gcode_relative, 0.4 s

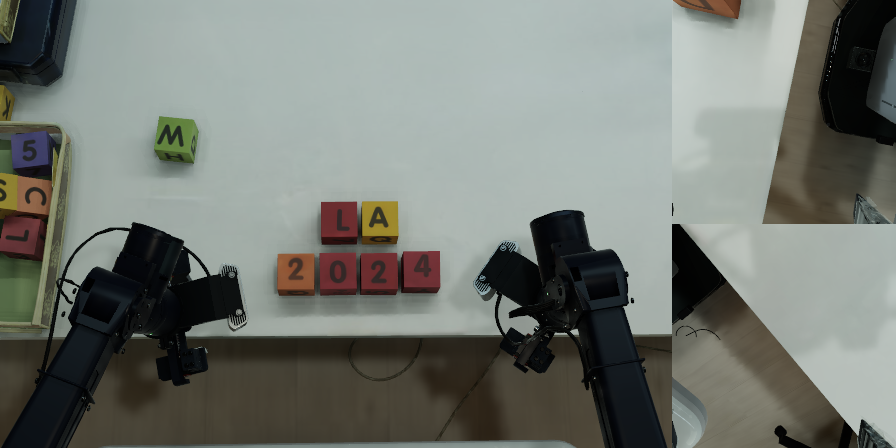R 231 -264 126, 0 -2 -100, 82 -57 1, 77. L 225 176 127, 5 -28 -96, -98 -21 1, 78. Camera 49 -4 1361, 24 0 -97, 1 -100 0

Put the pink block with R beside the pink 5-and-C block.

M2
